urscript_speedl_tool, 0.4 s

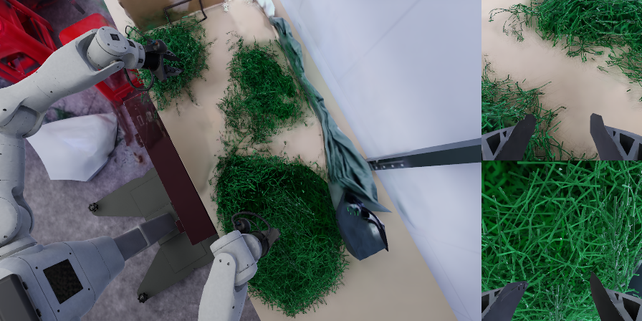R 82 810 -184, 39 92 -5, 79 -30 54, 50. L -221 844 415, 58 79 22, 36 0 -93, 44. Camera 1029, 0 100 8, 100 0 0

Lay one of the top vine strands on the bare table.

speedl(in_tool([-0.110, -0.004, 0.053, 0.00, 0.00, 0.02]), a=5) # right
rq_move(101) # right
speedl(in_tool([0.000, 0.000, 0.000, 0.00, 0.00, 0.00]), a=5) # left
rq_move(117) # left
